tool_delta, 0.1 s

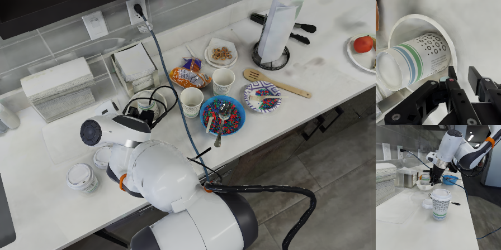R -189 972 497, 19 84 51, -26 54 -80, 23. Camera 1052, 0 89 45, 100 0 0

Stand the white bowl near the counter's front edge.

R495500534500500502501
